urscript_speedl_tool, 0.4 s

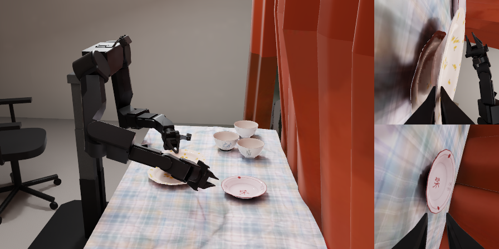R 104 727 1355, 76 51 41, 45 -86 24, 25. L -50 746 1671, 31 39 -87, 15 -92 -36, 6. Camera 813, 0 34 94, 100 0 0

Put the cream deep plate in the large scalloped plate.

speedl(in_tool([0.000, 0.000, 0.000, 0.00, 0.00, 0.00]), a=5) # right
rq_move(188) # right
speedl(in_tool([-0.080, -0.034, 0.051, 0.00, -0.09, 0.06]), a=5) # left
rq_move(255) # left
